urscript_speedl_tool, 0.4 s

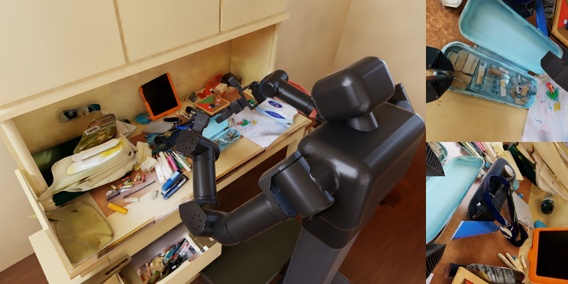R 15 868 1144, -81 56 -18, 8 41 91, 84. L -25 893 952, 28 76 58, 89 1 -45, 4. Camera 930, 0 66 75, 100 0 0

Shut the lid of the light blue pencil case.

speedl(in_tool([-0.010, -0.052, -0.048, 0.00, 0.00, 0.00]), a=5) # right
rq_move(26) # right
speedl(in_tool([0.000, 0.000, 0.000, 0.00, 0.00, 0.00]), a=5) # left
rq_move(245) # left
